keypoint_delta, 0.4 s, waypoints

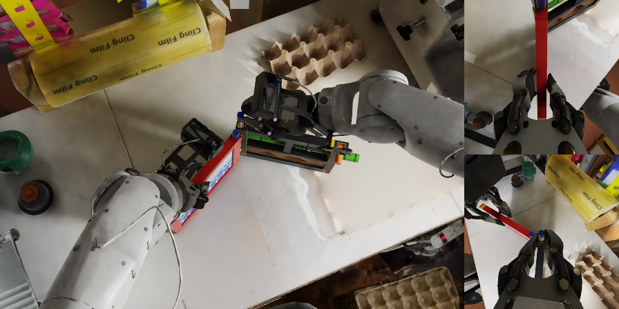R 26 854 345, -86 49 13, 15 -1 99, 11. L -62 912 238, 32 86 41, 78 1 -63, 19. Camera 1063, 0 95 30, 100 0 0

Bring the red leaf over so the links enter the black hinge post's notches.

R500505500502500510499500488 L500500500489500509511500491
